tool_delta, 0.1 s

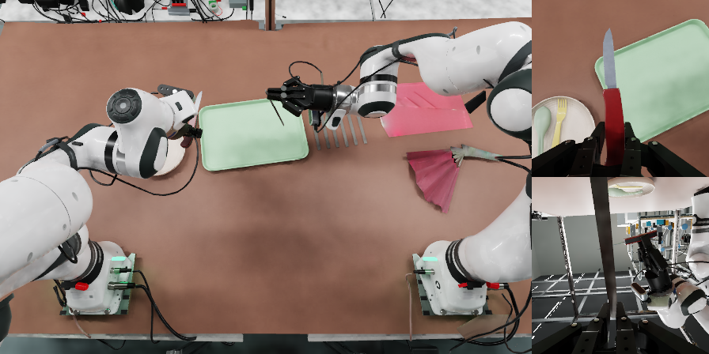R 10 764 547, -99 -16 -1, 1 -1 -100, 11. L -235 833 464, 11 93 36, 96 1 -29, 27. Camera 1028, -1 93 36, 100 1 0

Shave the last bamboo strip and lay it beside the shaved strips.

R500500500500500500489 L477459509497496511473
